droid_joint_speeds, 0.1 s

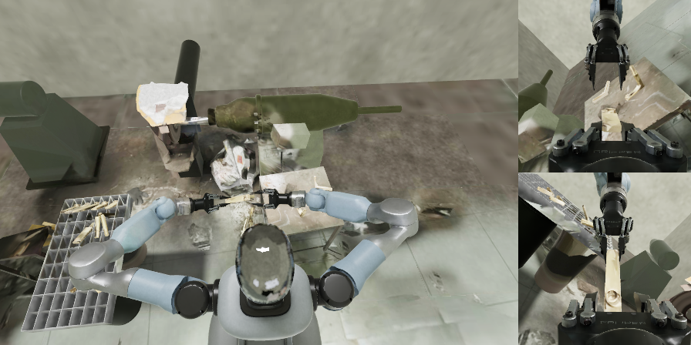R joints -145 -37 86 102 33 31 -3, 464 25 205, 20 95 -24, 77 0 64, 49. L joints 134 16 -81 -102 -33 -36 23, 459 136 208, 28 -89 -35, -77 1 -64, 24. Camera -150 13 1352, 55 -2 -83, -5 -100 -1

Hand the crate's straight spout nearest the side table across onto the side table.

[0.00, 0.00, 0.00, 0.00, 0.00, 0.00, 0.00, 0.52, 0.01, 0.01, 0.00, 0.01, 0.00, 0.00, -0.01, 1.00]
